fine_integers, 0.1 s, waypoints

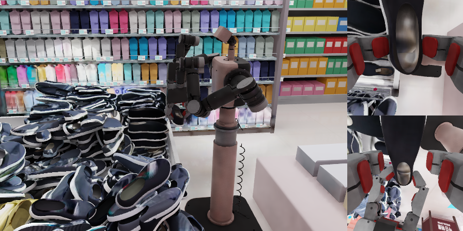R 321 -30 419, 10 30 -95, -98 -15 -15, 92. L 320 41 364, -1 -46 -89, -100 -8 5, 32. Camera 525 1774 1015, -10 -93 -34, -99 10 0
32065,-3020,41864,-21723,18163,1699,9234,32042,4133,36409,20276,-18547,4489,3191

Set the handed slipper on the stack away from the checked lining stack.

32325,-2444,40064,-21923,17842,1842,9205,31781,3557,37809,20336,-18453,4492,213
